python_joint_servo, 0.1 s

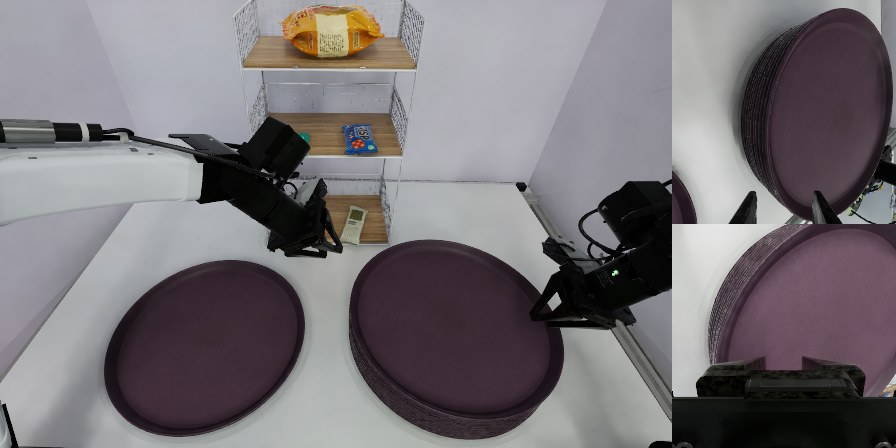R joints 3 71 51 -60 -25 6, 217 -317 141, 12 44 -89, -1 90 44, 33. L joints -43 109 90 -36 22 -41, 315 17 180, 13 -63 -77, -21 -77 60, 32. Camera -84 5 589, 75 0 -66, 1 -100 1
right.servo_j([0.050, 1.231, 0.884, -1.056, -0.441, 0.112])
right.gripper.move(0.033)
left.servo_j([-0.754, 1.905, 1.578, -0.626, 0.387, -0.709])
left.gripper.move(0.032)

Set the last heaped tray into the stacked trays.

right.servo_j([0.191, 1.306, 0.989, -0.956, -0.427, 0.326])
right.gripper.move(0.034)
left.servo_j([-0.698, 1.836, 1.366, -0.634, 0.463, -0.685])
left.gripper.move(0.034)
